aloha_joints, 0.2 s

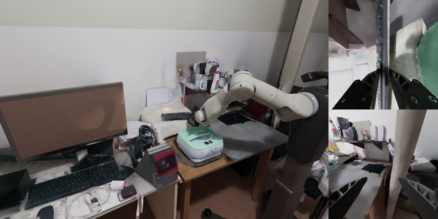R joints -124 -78 164 -125 26 30 76, 250 -408 258, 90 35 -26, 36 -93 1, 82. L joints -53 -34 106 -93 -23 -13 29, 527 443 188, 88 -18 -44, -43 9 -90, 20. Camera -473 1065 744, 85 -34 -40, -37 -93 0
[-0.924, -0.595, 1.844, -1.621, -0.406, -0.223, 0.504, 0.24, -2.166, -1.362, 2.860, -2.182, 0.452, 0.532, 1.318, 1.00]

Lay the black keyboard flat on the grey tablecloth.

[-1.043, -0.638, 1.903, -1.662, -0.440, -0.242, 0.458, 0.00, -2.166, -1.362, 2.860, -2.182, 0.452, 0.532, 1.318, 1.00]
